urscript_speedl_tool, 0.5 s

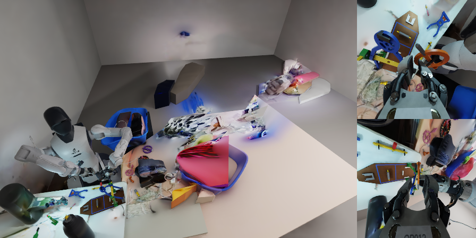R -735 1324 912, 43 81 39, 68 -58 46, 29. L -657 1388 895, -55 78 -31, -70 -23 67, 10. Camera 1658, 0 62 78, 100 0 0

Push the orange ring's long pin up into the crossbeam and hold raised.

speedl(in_tool([0.003, -0.001, 0.003, 0.02, 0.00, -0.01]), a=5) # right
rq_move(194) # right
speedl(in_tool([0.000, 0.000, 0.002, 0.00, 0.00, 0.00]), a=5) # left
rq_move(255) # left
